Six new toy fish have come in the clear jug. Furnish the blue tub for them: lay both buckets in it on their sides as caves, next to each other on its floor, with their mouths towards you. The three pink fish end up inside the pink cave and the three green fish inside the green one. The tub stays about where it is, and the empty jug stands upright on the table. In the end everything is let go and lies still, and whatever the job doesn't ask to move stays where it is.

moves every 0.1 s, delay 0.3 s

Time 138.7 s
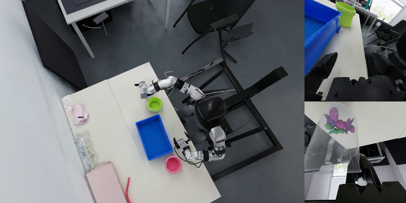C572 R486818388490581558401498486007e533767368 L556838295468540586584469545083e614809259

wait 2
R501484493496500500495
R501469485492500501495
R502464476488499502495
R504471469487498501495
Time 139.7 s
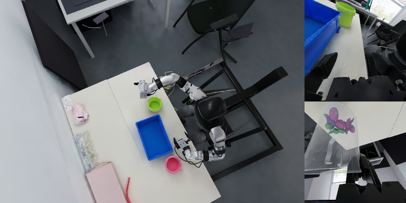C572 R486804380487587547401492487007e535759370 L556838295468540586584469545083e614809259

R509506414471498504495
R510510413472498505495
R511515415472498505495
R511515416473498505495
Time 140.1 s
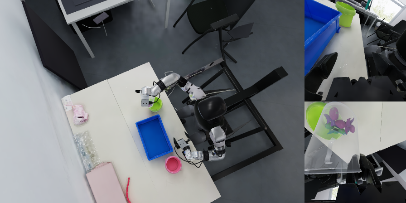C572 R488802356482597518402483490007e536757369 L556838295468540586584469545083e614809259

R510515416472498505495
R510514415472498505495
R510514416470499505495
R509512417468499506495
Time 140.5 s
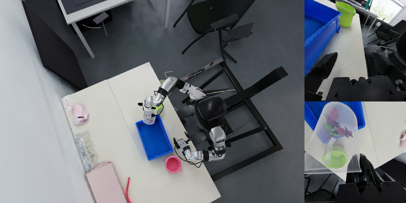C572 R492809329476597489403476496007e532762363 L556838295468540586584469545083e614809259

R508511420466499507495
R506509423465499508495
R504507434465498509495
R503505445465498509495
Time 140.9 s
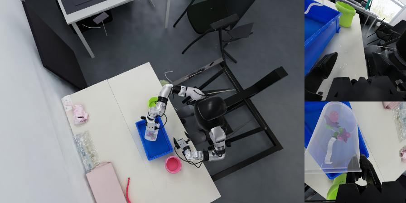C572 R496818303472588461404472504007e530775356 L556838295468540586584469545083e614809259

R499502465467499510495
R499500476467498510495
R499497485470498509495
R501495487471497508495
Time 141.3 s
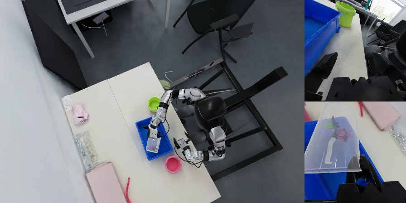C572 R498828284468567434406470515007e533791353 L556838295468540586584469545083e614809259

R501493489474498508495
R501494491476498507495
R502490492478498506495
R502487494478498506495
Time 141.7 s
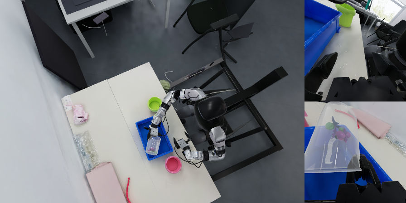C572 R498833282463544418408469524007e540801355 L556838295468540586584469545083e614809259

R502477495478498505495
R503470496478498505495
R502464497478499505495
R503462496478499504495
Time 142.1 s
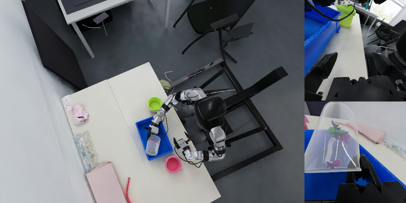C572 R498835281462525411410469530007e544806353 L556838295468540586584469545083e614809259

R503469496483500502495
R503478496488500501495
R503485496492499500495
R503485495493499501495
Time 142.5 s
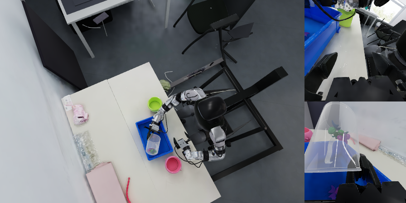C572 R498828282462508408411470534007e545807352 L556838295468540586584469545083e614809259

R502486496493500500495
R503486495493500501495
R502488496494500500495
R502493498497499500495
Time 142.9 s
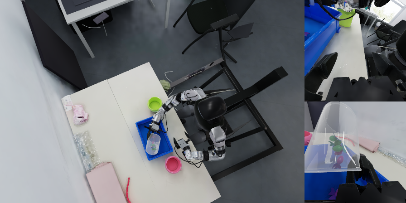C572 R498827282462505408411471535007e545808352 L556838295468540586584469545083e614809259

R501497499
hold
hold
hold
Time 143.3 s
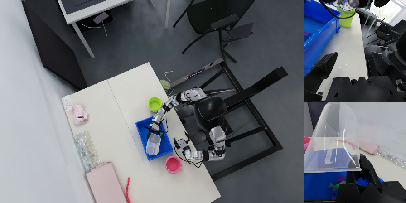C572 R498823281462500407411473536007e545808352 L556838295468540586584469545083e614809259

hold
hold
hold
R499492496
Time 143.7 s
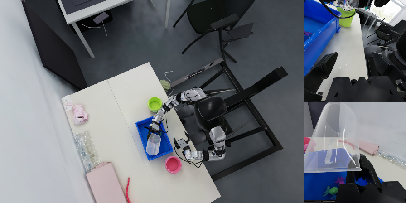C572 R498823281463500407411473536007e545807352 L556838295468540586584469545083e614809259

R499483491
R499481492508500499495
R500484494515500498495
R502492499522500497495
R504496500524500495495
R503499500527500495495
